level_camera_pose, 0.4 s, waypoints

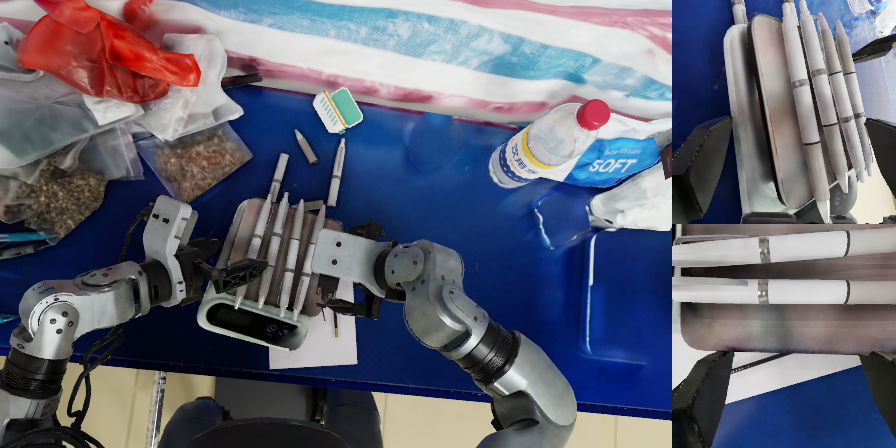R 100 801 76, -46 89 8, 25 4 97, 76. L -25 784 91, 78 53 34, 62 -69 -36, 82. Camera 856, 12 98 17, 99 -12 0
R525700269454589508525504597076 L494696273578553534562431464082

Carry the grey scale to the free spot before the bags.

R499697269449586506511499599075 L478691266585541534552422465082
